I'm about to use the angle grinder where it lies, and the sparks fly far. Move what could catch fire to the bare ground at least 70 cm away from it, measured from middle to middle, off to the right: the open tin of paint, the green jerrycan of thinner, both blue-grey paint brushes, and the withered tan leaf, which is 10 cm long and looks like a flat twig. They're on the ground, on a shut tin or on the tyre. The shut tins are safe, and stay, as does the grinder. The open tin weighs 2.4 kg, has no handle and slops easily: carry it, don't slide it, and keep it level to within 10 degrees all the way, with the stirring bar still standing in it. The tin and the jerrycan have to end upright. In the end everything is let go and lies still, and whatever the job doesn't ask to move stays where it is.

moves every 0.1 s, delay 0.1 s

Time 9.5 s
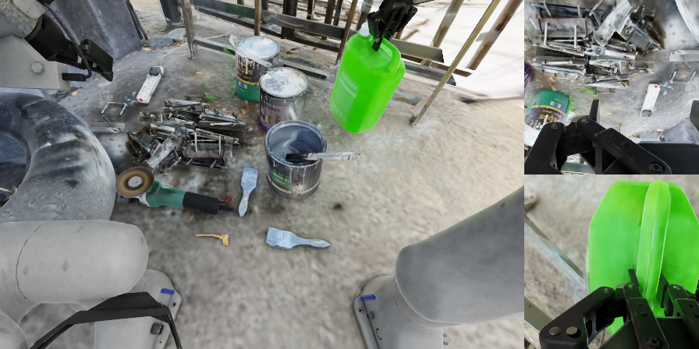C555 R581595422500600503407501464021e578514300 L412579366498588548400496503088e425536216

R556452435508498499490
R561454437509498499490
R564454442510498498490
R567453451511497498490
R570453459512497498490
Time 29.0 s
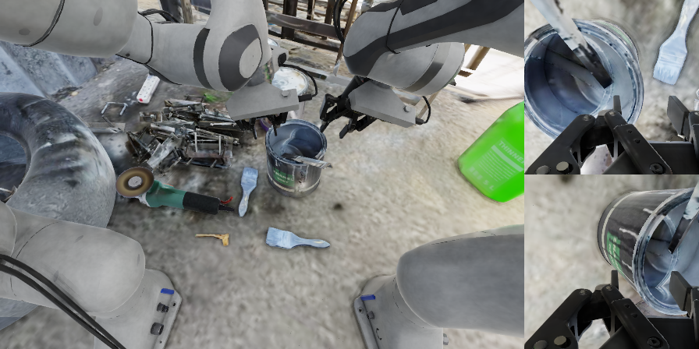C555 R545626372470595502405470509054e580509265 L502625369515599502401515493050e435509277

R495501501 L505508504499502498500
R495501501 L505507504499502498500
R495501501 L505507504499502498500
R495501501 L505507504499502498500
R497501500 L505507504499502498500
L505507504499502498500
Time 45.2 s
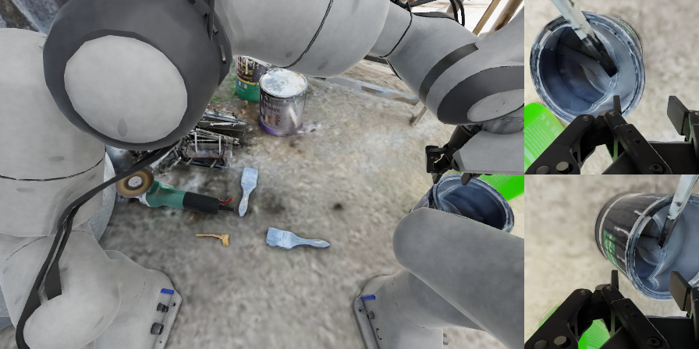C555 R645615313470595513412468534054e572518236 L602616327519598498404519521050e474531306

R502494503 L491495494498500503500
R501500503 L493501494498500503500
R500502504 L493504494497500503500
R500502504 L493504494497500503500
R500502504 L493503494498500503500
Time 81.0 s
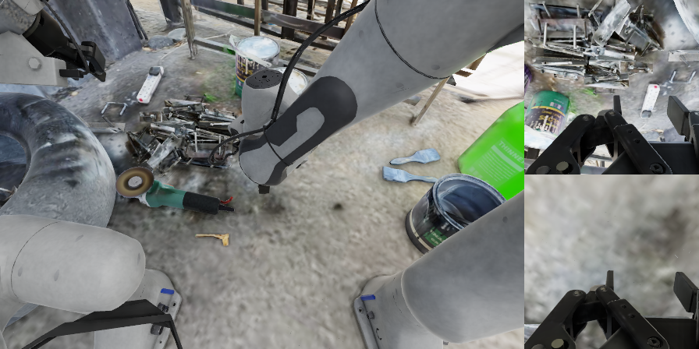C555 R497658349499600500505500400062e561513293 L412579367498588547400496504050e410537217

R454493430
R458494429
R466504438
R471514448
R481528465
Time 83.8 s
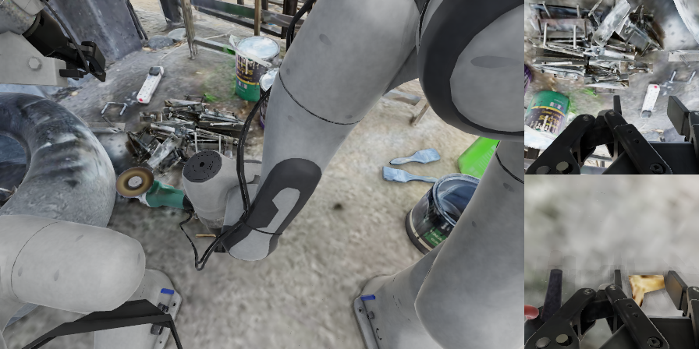C555 R474675316500600501499501400044e545521301 L412579367498588547400496504050e410537217

R501505499499500500461
R502505500499500500464
R502505500499500500464
R502505500499500500464
R504499499
R507494499
R512482499
R517471499
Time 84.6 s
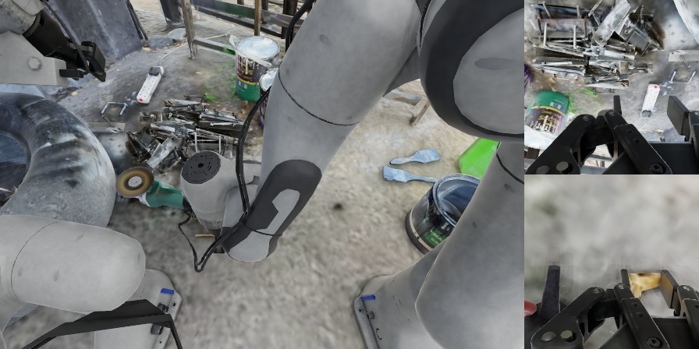C555 R474675316500600501499501400036e545521301 L412579367498588547400496504050e410537217

R522463499
R526457500
R526462499
R525468498502499498490
R521478498502499497490
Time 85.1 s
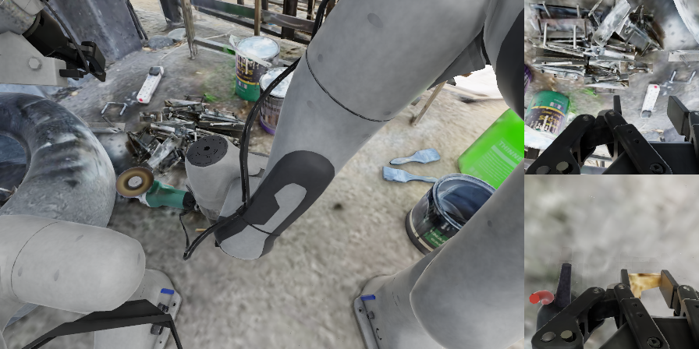C555 R476667316498600498497498400036e551517295 L412579367498588547400496504050e410537217

R518485497
R515490498
R513493498
R512494498
R511494498
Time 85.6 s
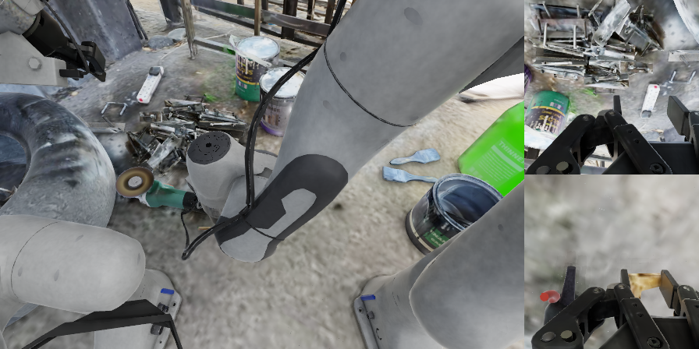C555 R478663316499600500497500400036e555514290 L412579367498588547400496504050e410537217

R510493498
R510493498
R510493498
R510493498
R510493498
R509494499
R507495499
R504497500
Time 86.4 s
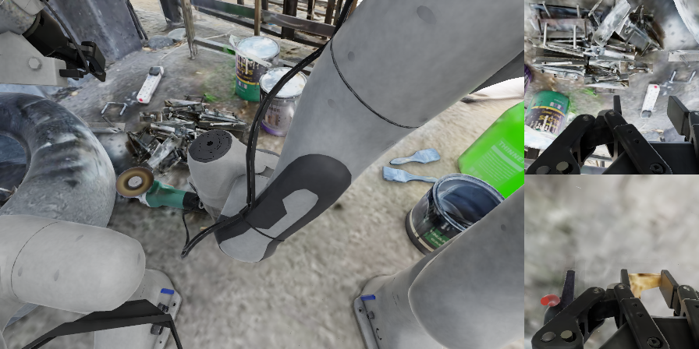C555 R480662316501600500498500400036e556514288 L412579367498588547400496504050e410537217

R502499500
hold
hold
hold
R506494503499501500490
R512488507499503500490
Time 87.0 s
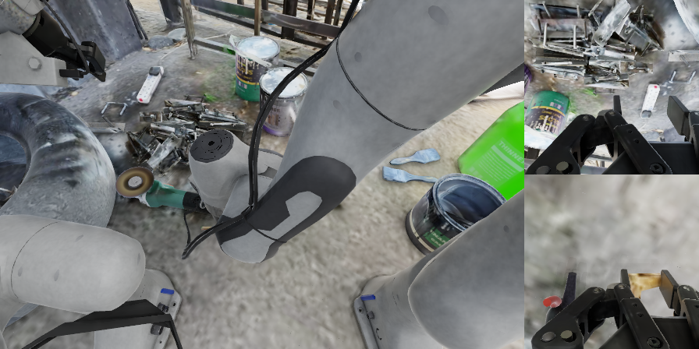C555 R481661316501600500498500400036e557513286 L412579367498588547400496504050e410537217

R525474515500506500490
R536462522501508500490
R549451530502511500490
R558443536503512500490
R565443540504513501490
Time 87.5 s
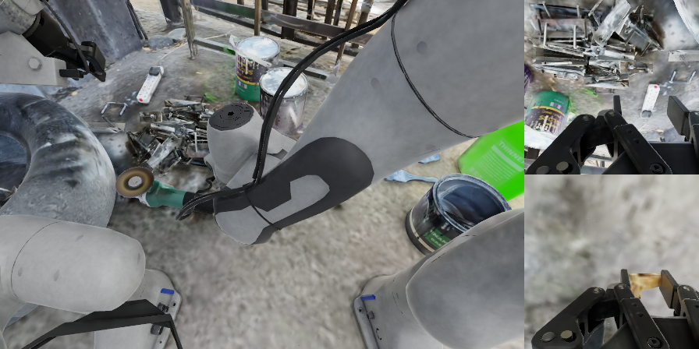C555 R491652322501600497488497401036e564511276 L412579367498588547400496504050e410537217

R569445541504514501490
R571451541503515501490
R573457541502515501490
R573464542501515501490
R574470543501515501490
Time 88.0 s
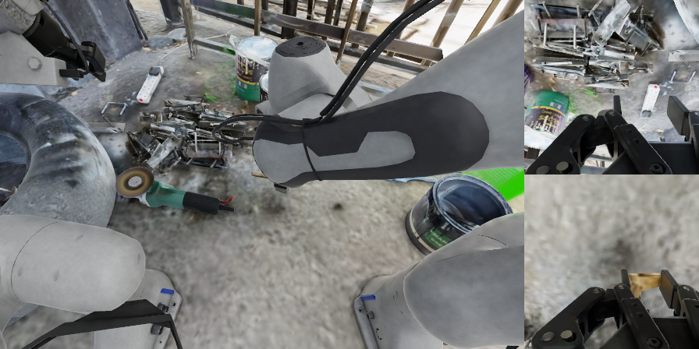C555 R516634338501600499470499405036e578511255 L412579367498588547400496504050e410537217

R576477546501515500490
R578483547501514499490
R579490548501514499490
R579494549500514499490
R578497551500514499490
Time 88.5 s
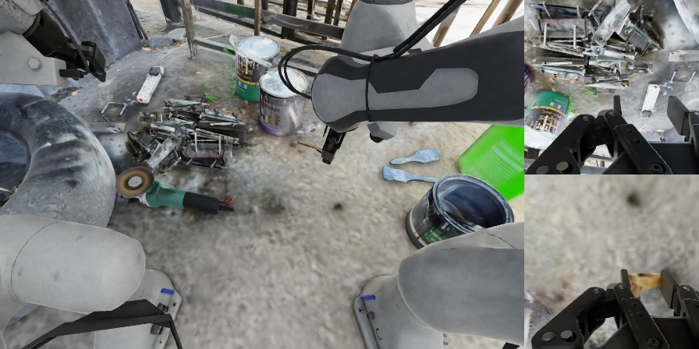C555 R545626353499600500452500412036e580512250 L412579367498588547400496504050e410537217

R577498554500514498490
R577505557499514498490
R577512560499514498490
R577523561499514498490
R577533562499514498490
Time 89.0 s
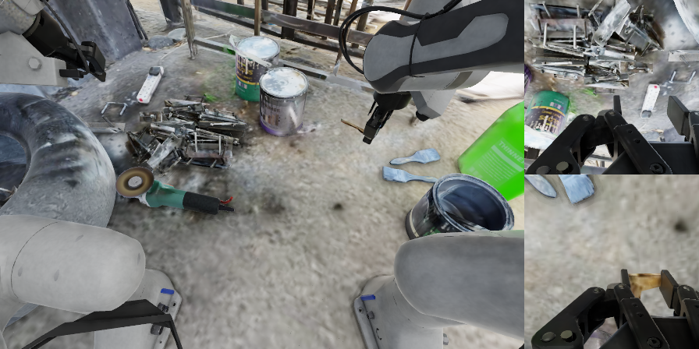C555 R573625368499600501436500423036e579511259 L412579367498588547400496504050e410537217

R575544560499514498490
R574552559499514498490
R571560556499514497490
R568565554498514497490
R562565550498513498490
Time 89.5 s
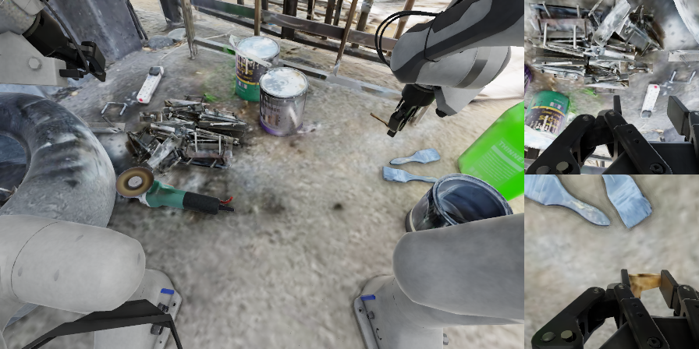C555 R595636382498600501424499435036e581509281 L412579367498588547400496504050e410537217

R557564547499512498490
R549560542500511498490
R543556538500510498490
R534552531500507498490
R528548526500505498490
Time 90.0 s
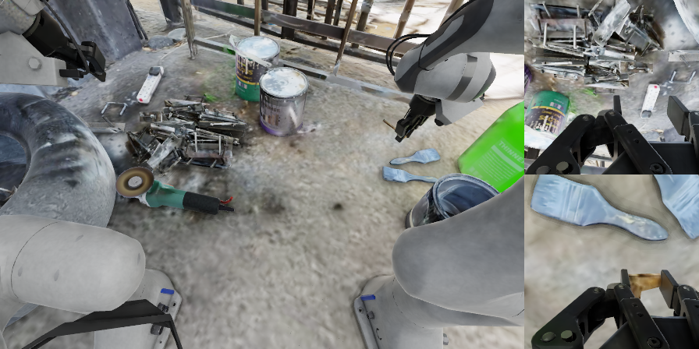C555 R613655394498600499415498448036e586516307 L412579367498588547400496504050e410537217

R522546520500503498490
R518545517
R514538514
R511533512
R509524511501500498527
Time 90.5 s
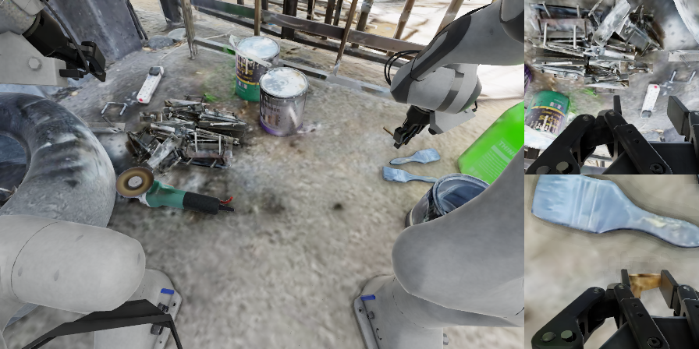C555 R619669398499600498412498452036e589524319 L412579367498588547400496504050e410537217

R507518510502500498527
R507514509502500498527
R507512508502500498518
R507511507501500499509
R507511507
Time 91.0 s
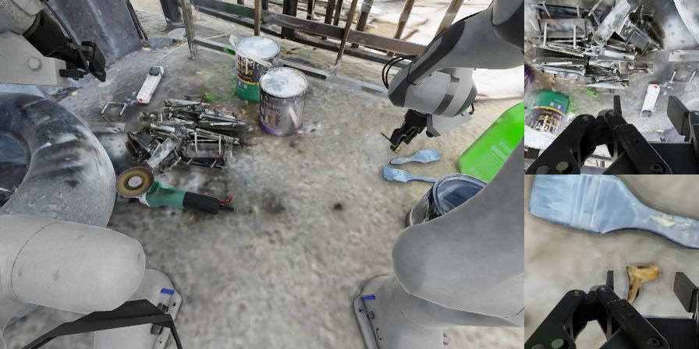C555 R619671399499600499412499452062e589526321 L412579367498588547400496504050e410537217

R507511507
R506511507
R506511507
R506512506
R506512506
R506512506
R506511506
R506511506
R506511506
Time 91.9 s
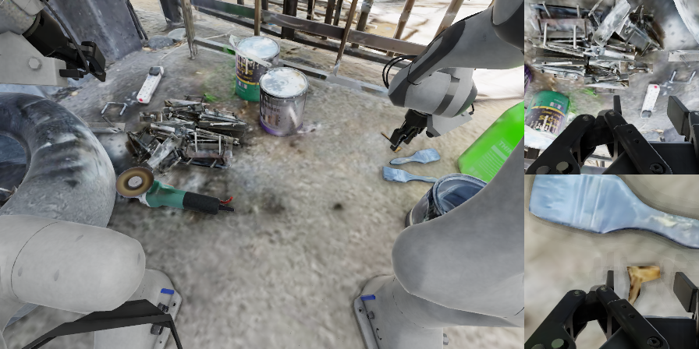C555 R619672399499600499412498452062e590526322 L412579367498588547400496504050e410537217

R506509506
R505508506
R505507506
R505507505
R504507505
R504507505
R504507505
R505507505
R505507505
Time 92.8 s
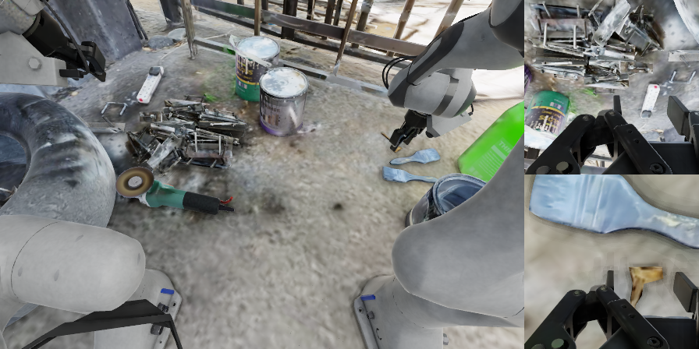C555 R620672400499600499412498452062e590526322 L412579367498588547400496504050e410537217

R504507504
R504506504
R503505503
R503504503
R503504503
R503504503
R503504503
R503504503
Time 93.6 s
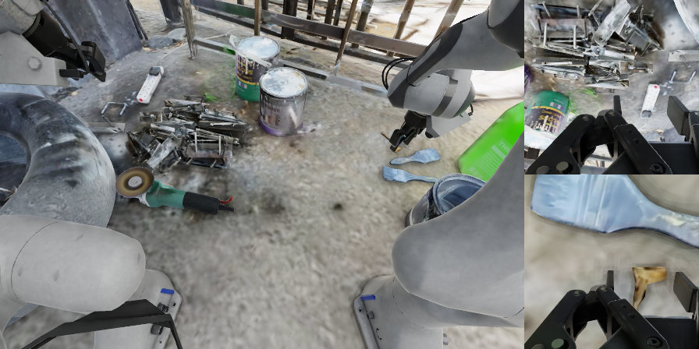C555 R620673400499600499412499452062e590527323 L412579367498588547400496504050e410537217

R502503502
R502502501
hold
hold
hold
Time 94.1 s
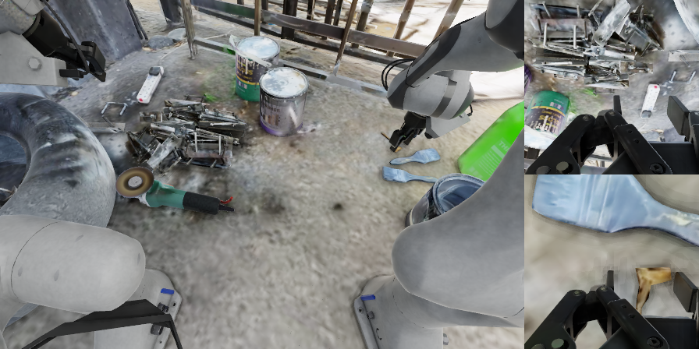C555 R621674401500600499412499452062e590527324 L412579367498588547400496504050e410537217

R500491500
R500483500
R499466498
R497450494
R494437486
R492430479
R490435473
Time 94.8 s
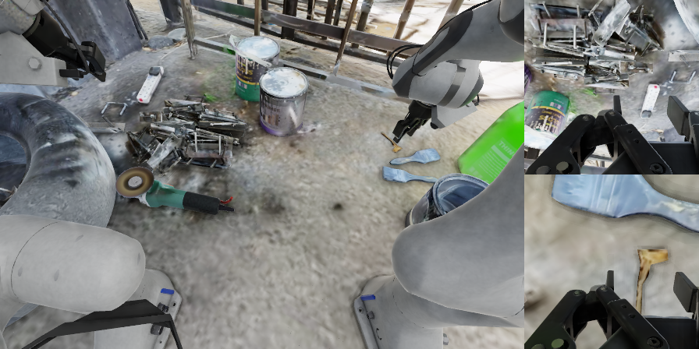C555 R621663404499600502413500451062e589523318 L412579367498588547400496504050e410537217

R487444468
R487458468497501498500
R489469471497501498500
R492481475497501499500
R495490480497502499500
